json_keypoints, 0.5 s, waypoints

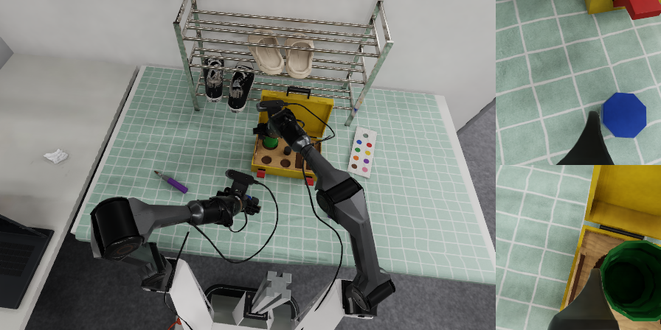R 488 4 113, 46 9 -88, 23 -97 2, 56. L 241 72 71, 52 -18 -83, -28 -96 3, 61. Camera -117 40 910, 50 3 -87, 11 -99 3
{"right": {"points": [432.5, -6.2, 219.3, 479.4, 40.9, 112.5, 496.5, -32.8, 114.3]}, "left": {"points": [178.3, 94.0, 171.6, 229.1, 33.2, 72.8, 252.1, 110.8, 70.2]}}

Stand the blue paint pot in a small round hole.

{"right": {"points": [432.5, -6.4, 219.2, 484.1, 20.9, 113.0, 491.9, -12.9, 113.7]}, "left": {"points": [172.0, 92.1, 165.2, 225.0, 33.1, 66.7, 250.7, 108.6, 67.7]}}
